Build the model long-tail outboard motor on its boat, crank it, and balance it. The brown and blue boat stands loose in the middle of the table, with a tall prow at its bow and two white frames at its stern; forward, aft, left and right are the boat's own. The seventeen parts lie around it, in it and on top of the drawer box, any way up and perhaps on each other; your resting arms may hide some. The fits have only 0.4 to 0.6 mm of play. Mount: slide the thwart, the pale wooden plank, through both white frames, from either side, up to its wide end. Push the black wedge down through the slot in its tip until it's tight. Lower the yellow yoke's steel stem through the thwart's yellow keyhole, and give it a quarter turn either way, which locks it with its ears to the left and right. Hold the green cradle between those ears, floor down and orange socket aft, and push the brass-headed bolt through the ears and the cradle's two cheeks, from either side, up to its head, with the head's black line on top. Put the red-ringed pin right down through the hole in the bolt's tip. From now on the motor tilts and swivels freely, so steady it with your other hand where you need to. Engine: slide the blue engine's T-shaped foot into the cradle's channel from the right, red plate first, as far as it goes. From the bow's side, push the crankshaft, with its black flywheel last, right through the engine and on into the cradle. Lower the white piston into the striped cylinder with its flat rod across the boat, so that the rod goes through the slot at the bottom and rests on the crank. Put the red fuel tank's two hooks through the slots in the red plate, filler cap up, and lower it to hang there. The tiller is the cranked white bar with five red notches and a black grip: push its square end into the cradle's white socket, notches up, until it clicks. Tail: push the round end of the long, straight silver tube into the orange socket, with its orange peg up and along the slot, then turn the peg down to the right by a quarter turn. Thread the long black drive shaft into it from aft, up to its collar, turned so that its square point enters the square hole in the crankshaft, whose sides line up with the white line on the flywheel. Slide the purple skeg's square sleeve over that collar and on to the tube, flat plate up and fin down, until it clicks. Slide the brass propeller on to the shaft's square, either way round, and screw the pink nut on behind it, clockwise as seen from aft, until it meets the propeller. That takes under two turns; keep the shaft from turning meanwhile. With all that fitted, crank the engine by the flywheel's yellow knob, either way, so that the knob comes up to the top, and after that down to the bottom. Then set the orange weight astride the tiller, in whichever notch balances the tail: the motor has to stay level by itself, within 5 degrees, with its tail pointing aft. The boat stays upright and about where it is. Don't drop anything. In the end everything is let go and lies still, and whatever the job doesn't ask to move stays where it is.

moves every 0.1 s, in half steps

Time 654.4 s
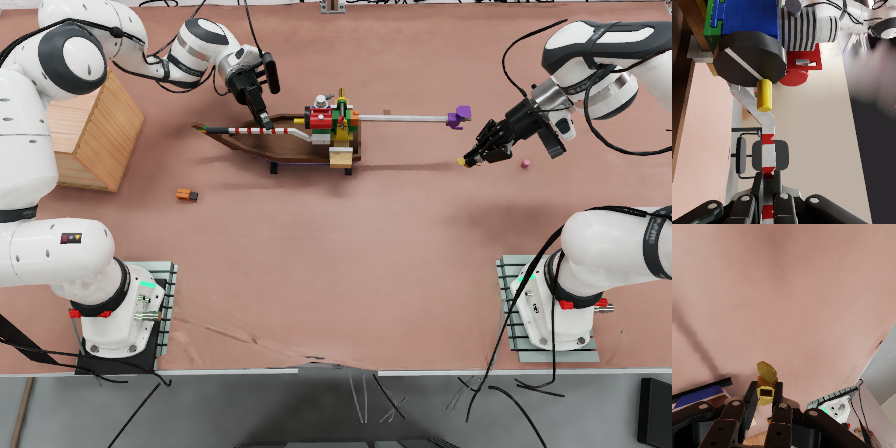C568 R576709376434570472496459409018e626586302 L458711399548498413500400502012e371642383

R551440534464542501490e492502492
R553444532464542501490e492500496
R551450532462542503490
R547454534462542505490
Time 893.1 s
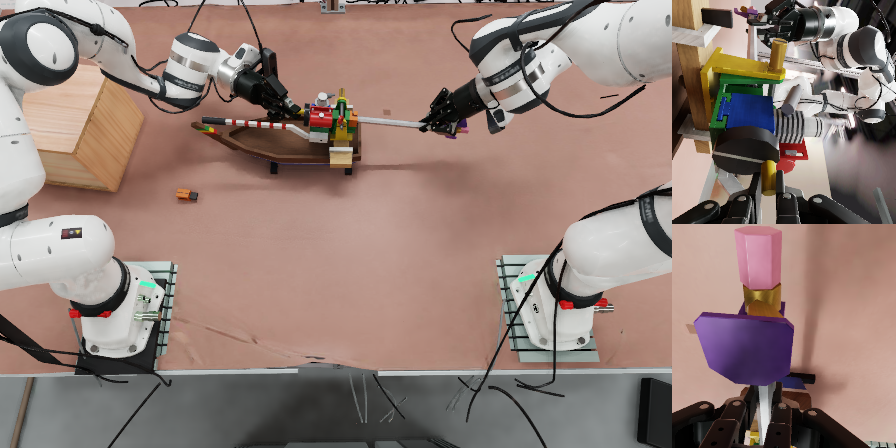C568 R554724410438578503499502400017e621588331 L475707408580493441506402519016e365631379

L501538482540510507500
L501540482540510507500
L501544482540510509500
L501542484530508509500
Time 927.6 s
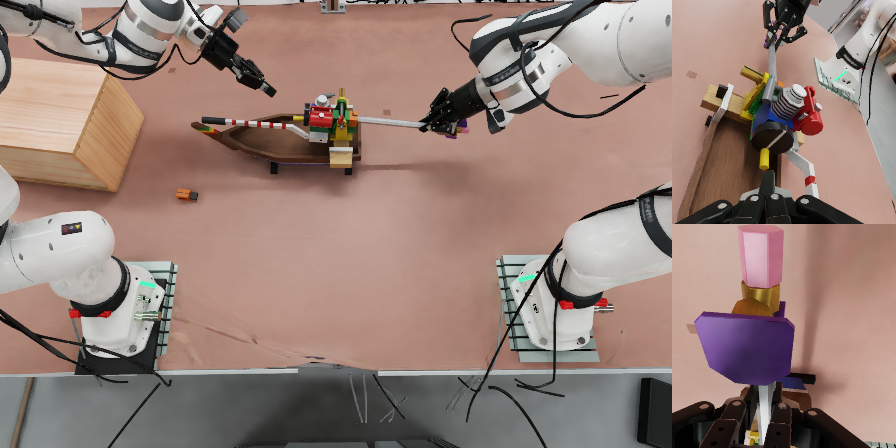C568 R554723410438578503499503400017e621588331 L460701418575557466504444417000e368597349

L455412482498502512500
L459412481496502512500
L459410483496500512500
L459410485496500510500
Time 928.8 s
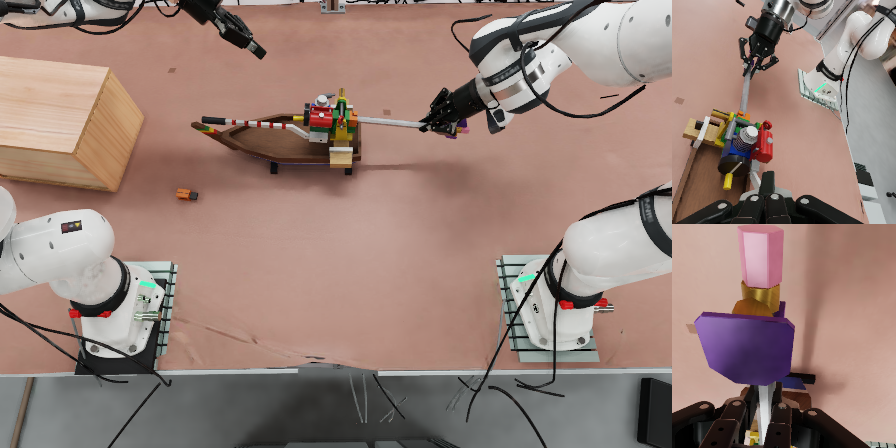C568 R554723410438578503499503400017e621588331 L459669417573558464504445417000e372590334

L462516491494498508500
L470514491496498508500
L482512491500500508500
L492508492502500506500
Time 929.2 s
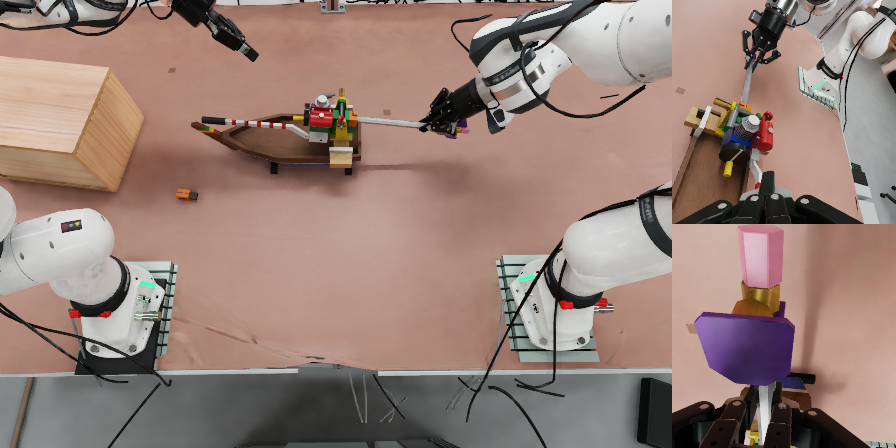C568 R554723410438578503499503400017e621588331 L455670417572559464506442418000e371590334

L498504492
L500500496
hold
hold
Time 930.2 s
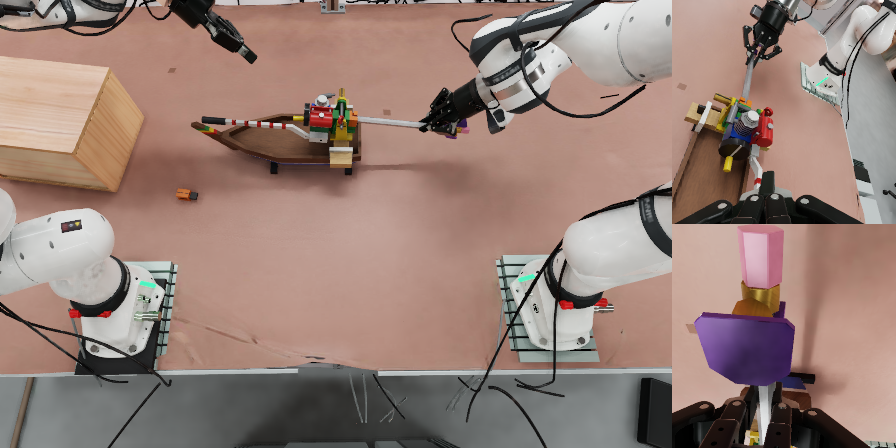C568 R554723410437578503499502400017e621588331 L454670416571561464507444418000e372589332

L504502502
L504502502
hold
L502506496498502502500e500502506
L503516476498508508500e504500502
L502534448495516520500e512498494
L499550416493522532500e518496487
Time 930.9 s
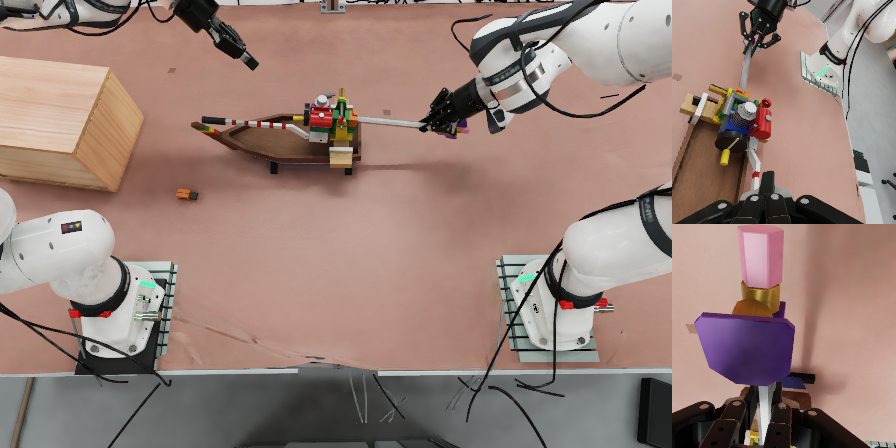C568 R554723410437578503499502400017e621588331 L454673413567563462506444417000e373589332

L492562386492530544500e525494475
L475566365492536554500e529490461
L451564352496538564500e530488445
L427556349501540572500e527484429
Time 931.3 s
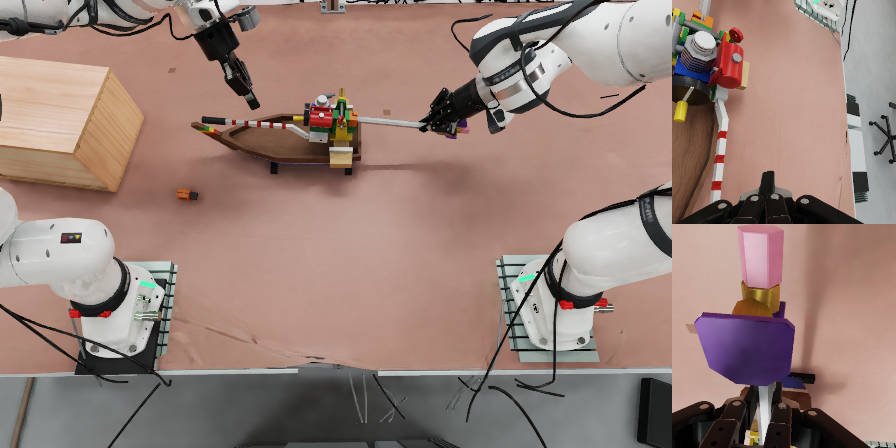C568 R554723410437578503499502400017e621588331 L454685396541576449506442419000e377589330

L405544357509542576500e521482417
L387530370517542579500e509480408
L372514391523542579500e499482406
L367500413531542577500e485484409
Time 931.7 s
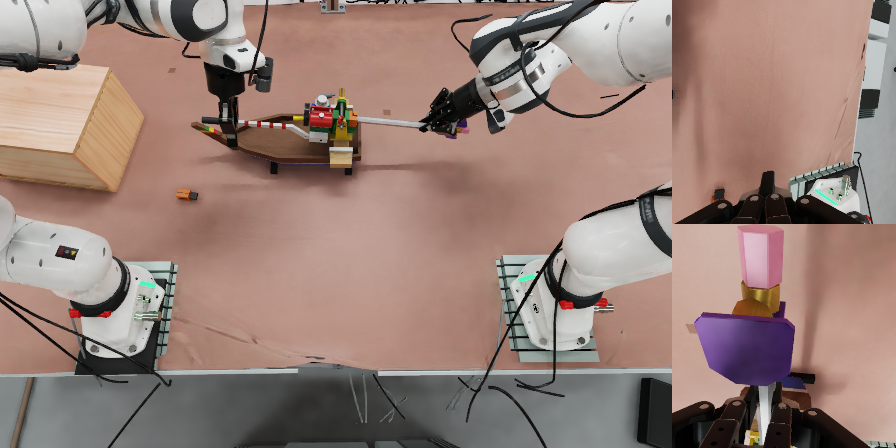C568 R554723410437578503499502400017e621588331 L438694375488587452508452412000e380587321

L368484437536540571500e473486415
L377472458540538565500e463488425
L389462476544536558500e454490432
L400454492544534550500e450492444
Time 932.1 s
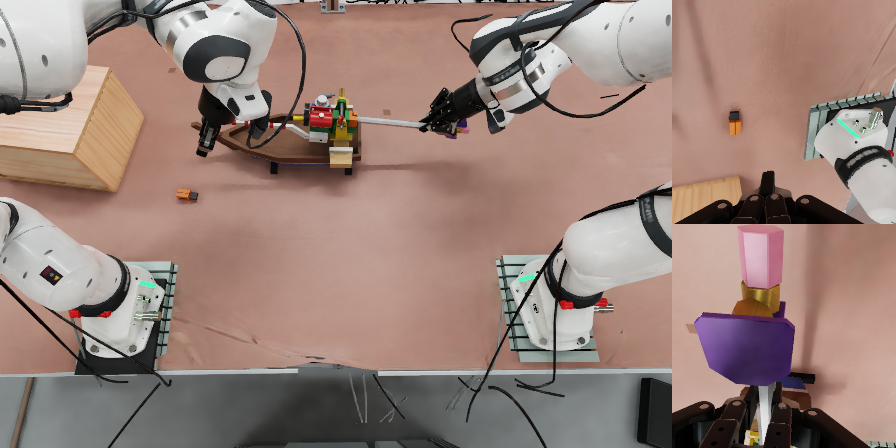C568 R554723410437578503499502400017e621588331 L422691370449583478501475403000e378585312

L416452503542532544500e448494454
L430450510539528535500e447496464
L444456510535522527500e451496472
L454462510527518519500e457498478
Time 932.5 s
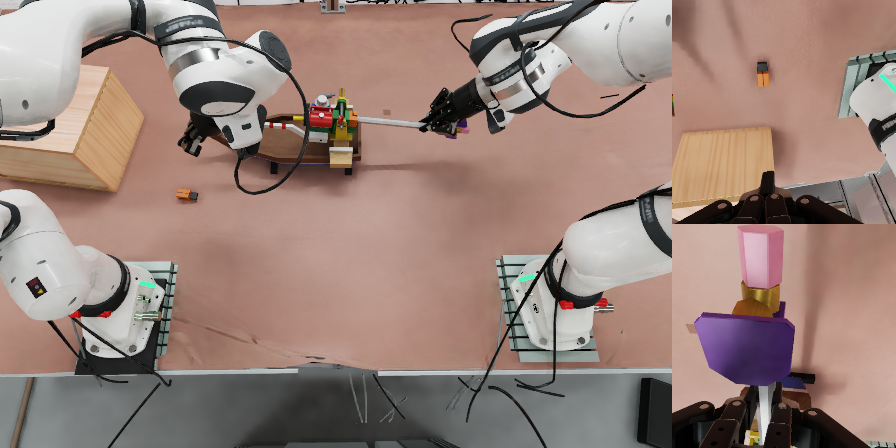C568 R554723410437578503499502400017e621588331 L415686372433574503488494401000e373585308

L464470505520512513500e463498483
L470478501512506508500e470498487
L474484497506500504500
L476488497
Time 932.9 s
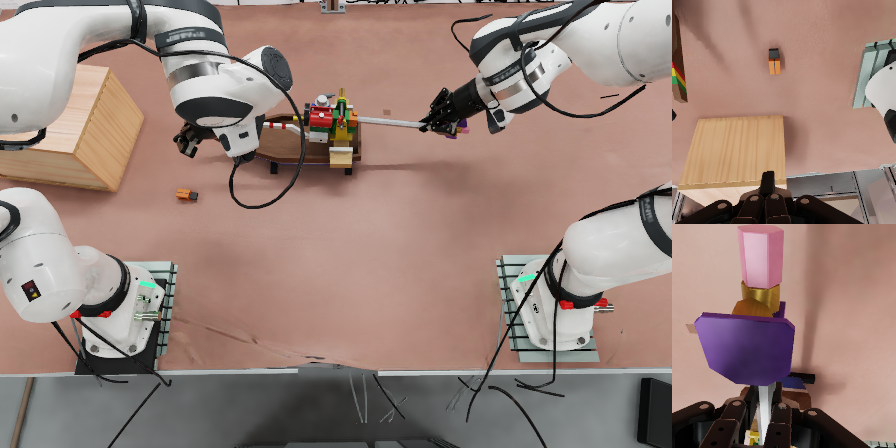C568 R554723410437578503499502400017e621588331 L414684373431572511484499401000e371585307

L476488497
L478488497
L482490495
L488492496
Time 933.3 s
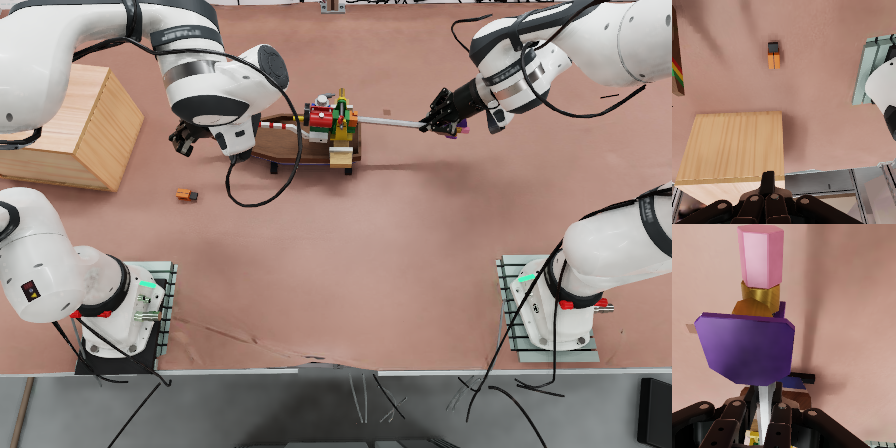C568 R554723410437578503499502400017e621588331 L411683373430571510485500401000e370585306

L494496496
hold
hold
hold
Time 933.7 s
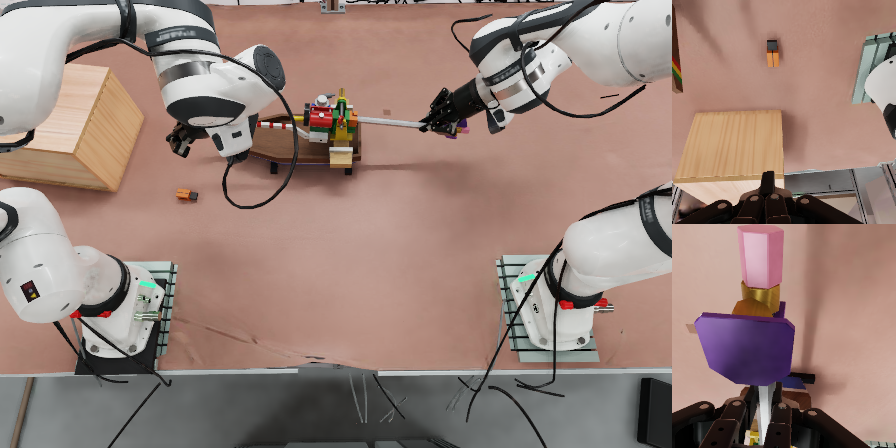C568 R554723410437578503499502400017e621588331 L410682373430571511485500401000e368585305

hold
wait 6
R502496500500500496490 L502532502500500500540
R504492500 L502562502500500500540
R504488500500500492490 L502578502500500500540
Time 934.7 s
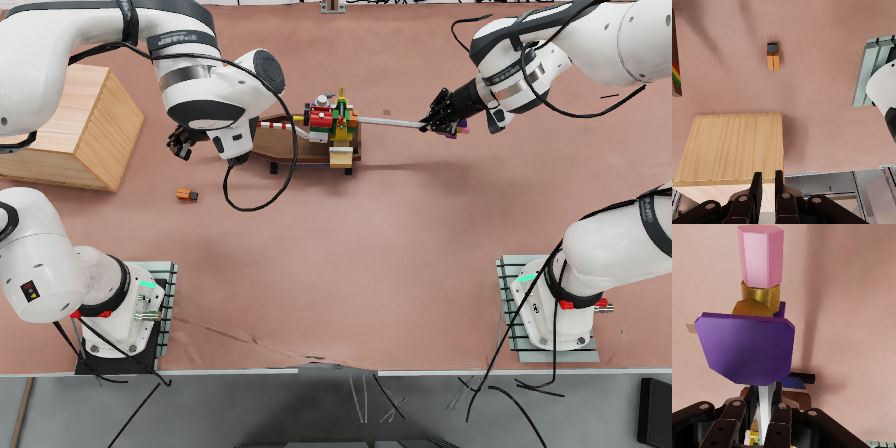C568 R554723410437578503499502400017e622588331 L410686372431571511485501401021e369585306

R506484500500500490490 L500594502498500502535
R506480500500500488490 L500600504498500502523
R506480498500500488490 L502592506498500502511
R506478498500500488490 L502594506
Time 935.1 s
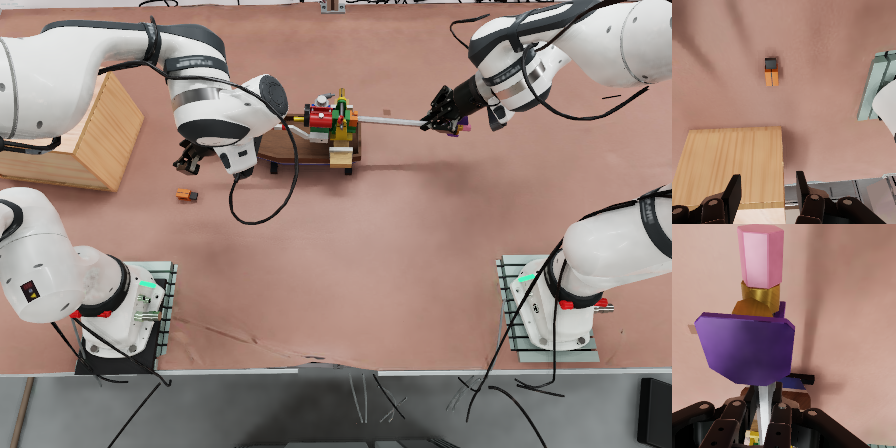C568 R555722410440580502499502400017e622588330 L410697372430571511485500401050e374585309

R506478498500500488490 L502596506
R506480498500502488490 L502588504
R506478498500502488490 L500592504
R506478498500502486490 L500596504
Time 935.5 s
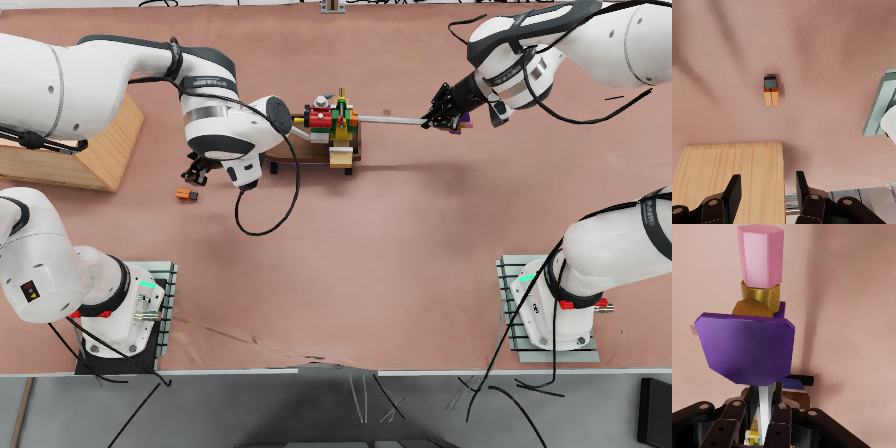C568 R555720410443582501499501400017e622587327 L410712372430571511485500401050e381586314

R506478498502502488490 L500590506
R506484498502502490490 L498594506
R504488496502502492490 L498598506
R504490496502502494490 L498592506
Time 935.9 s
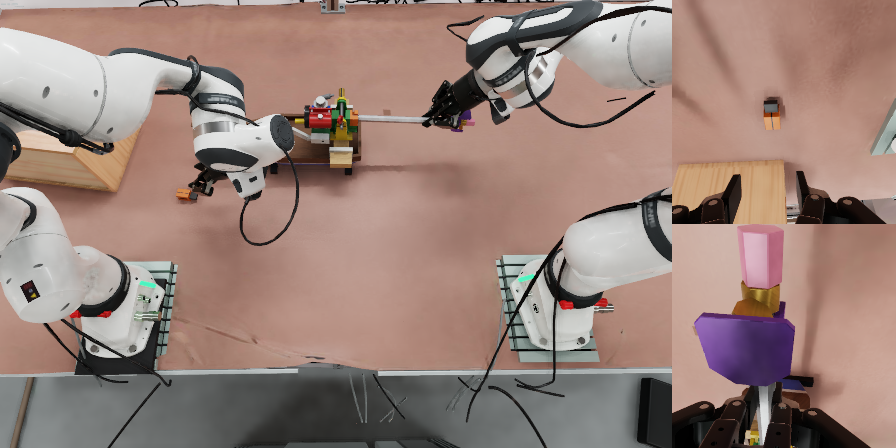C568 R555718410445583502499502400017e622587325 L410724372430571511484500401050e389589319

R504492496502502494490 L496590504
R504492498502502494490 L494584506
R504492498 L496576506
R504494496 L496564506
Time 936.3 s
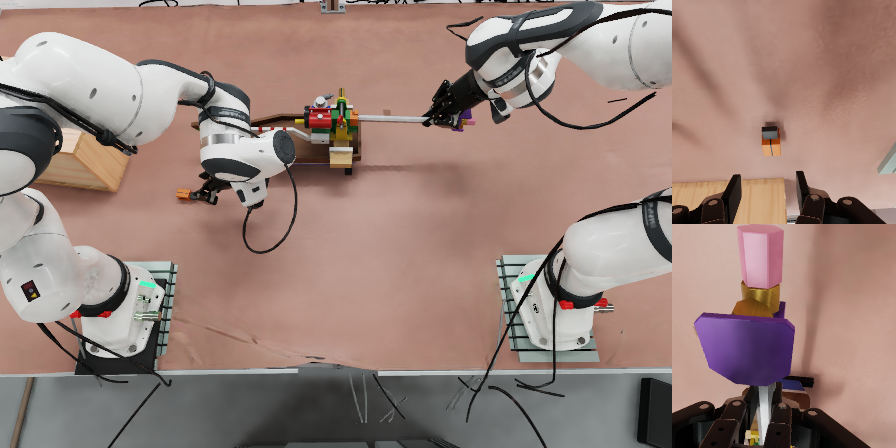C568 R555718410446584502499502400017e622587325 L409734372430570511484500401050e396592324

R504496498 L494554506
L494544508
L494536508
L494532508
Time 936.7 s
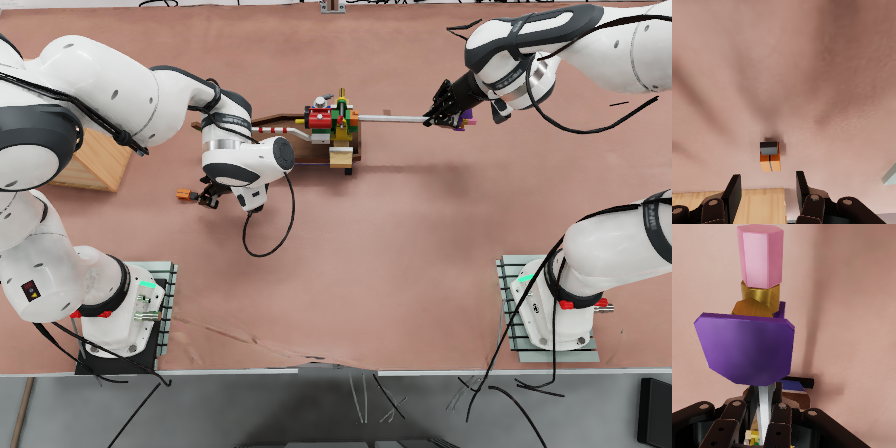C568 R556717410447585503498503400017e622587323 L408740372429570511484499401050e400594327

L494530508
L494530506
L492530506
L494528504
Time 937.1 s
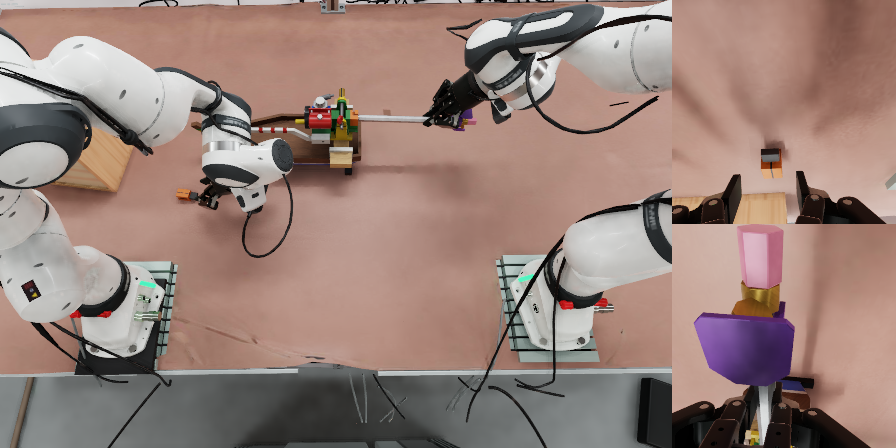C568 R556717410447585503498503400017e622587323 L407743373429570511484500401050e401595328

L494522504
L496518504
L498514504
L500512504
